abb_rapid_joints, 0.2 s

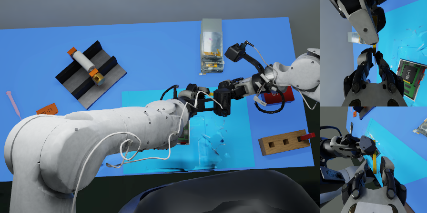R joints -152 32 126 -92 44 -29 36, 414 -192 157, 10 78 -62, 42 -60 -68, 35. L joints -30 -102 54 -92 1 18 0, 430 -144 133, 42 -59 -69, -83 7 -56, 7. Camera 191 26 1005, 25 -5 -97, -19 -98 0
T_ROB_R: MoveAbsJ [-151.7,31.8,126.4,-92.1,44.1,-28.5,35.8], vmax, fine, tool0;
T_ROB_R: g_MoveTo 35.4;
T_ROB_L: MoveAbsJ [-29.8,-102.4,54.3,-91.7,1.4,18.0,-0.4], vmax, fine, tool0;
T_ROB_L: g_MoveTo 6.8;

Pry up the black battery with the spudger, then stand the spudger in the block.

T_ROB_R: MoveAbsJ [-153.2,33.0,126.8,-91.2,44.2,-29.1,34.6], vmax, fine, tool0;
T_ROB_R: g_MoveTo 36.2;
T_ROB_L: g_MoveTo 0.0;
